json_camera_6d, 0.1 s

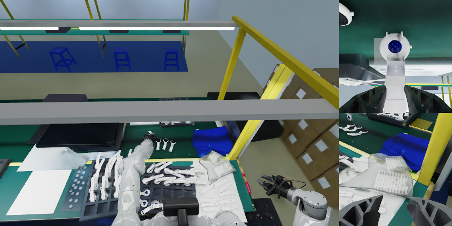R 540 390 897, -42 -10 90, 85 -38 35, 32. L -171 184 1350, -1 -30 95, -100 0 -1, 19. Camera 1178, 1 -71 -71
{"right": {"position": [0.540, 0.390, 0.897], "rotation": [-0.310, -0.918, -0.246, 0.855, -0.383, 0.350], "gripper": 0.032}, "left": {"position": [-0.171, 0.184, 1.350], "rotation": [0.000, 0.955, 0.297, -1.000, 0.004, -0.012], "gripper": 0.019}}

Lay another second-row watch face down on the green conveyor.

{"right": {"position": [0.540, 0.390, 0.897], "rotation": [-0.310, -0.918, -0.246, 0.855, -0.383, 0.350], "gripper": 0.032}, "left": {"position": [-0.171, 0.198, 1.344], "rotation": [-0.002, 0.956, 0.293, -1.000, 0.003, -0.015], "gripper": 0.000}}
